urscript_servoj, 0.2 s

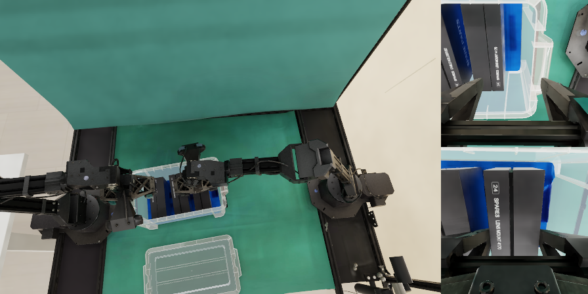R joints -4 35 -26 0 82 80, 37 49 108, 0 -1 -100, 10 -100 1, 53. L joints 4 -24 32 0 84 89, 15 237 199, 0 3 -100, -9 100 3, 64. Camera -181 -14 985, 39 -3 -92, -10 -100 -1
servoj([-0.0726, 0.6093, -0.4471, 0.0065, 1.4247, 1.3903]) # right
rq_move(58) # right
servoj([0.0757, -0.4260, 0.5652, 0.0051, 1.4585, 1.5464]) # left
rq_move(19) # left

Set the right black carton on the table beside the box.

servoj([-0.0721, 0.5979, -0.5356, 0.0062, 1.5188, 1.3914]) # right
rq_move(95) # right
rq_move(12) # left
